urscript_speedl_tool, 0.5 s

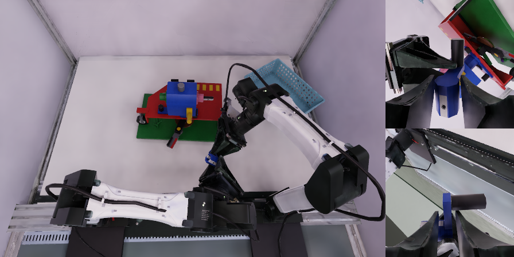R 80 634 250, -66 70 -27, 75 64 -15, 21. L 82 626 210, 32 54 78, -67 71 -21, 30. Camera 837, 1 88 47, 100 -1 0

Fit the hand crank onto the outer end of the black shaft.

speedl(in_tool([0.006, 0.006, -0.036, -0.02, 0.01, -0.02]), a=5) # right
rq_move(192) # right
speedl(in_tool([0.000, 0.000, 0.000, 0.00, 0.00, 0.00]), a=5) # left
rq_move(255) # left
